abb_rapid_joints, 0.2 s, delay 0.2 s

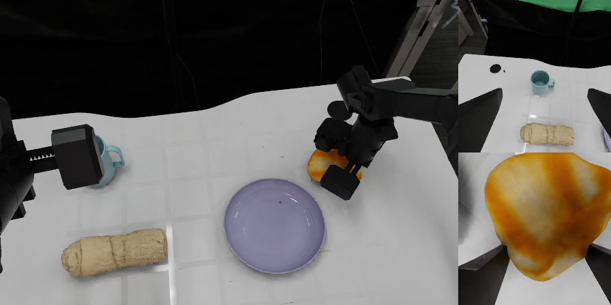R joints -1 126 79 -42 0 -42, 387 -258 34, 1 0 -100, 66 -75 1, 69. L joints 0 69 73 -44 -1 0, 349 251 370, 77 2 -64, 1 -100 -1, 86. Camera 33 77 801, 51 -12 -85, -23 -97 0
T_ROB_R: MoveAbsJ [-1.3,126.3,78.7,-41.9,-0.2,-42.4], vmax, fine, tool0;
T_ROB_R: g_MoveTo 68.6;
T_ROB_L: MoveAbsJ [-0.1,68.7,72.8,-43.9,-0.9,0.0], vmax, fine, tool0;
T_ROB_L: g_MoveTo 86.0;

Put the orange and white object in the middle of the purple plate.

T_ROB_R: MoveAbsJ [4.5,118.0,75.9,-47.5,-0.6,-28.7], vmax, fine, tool0;
T_ROB_R: g_MoveTo 61.3;
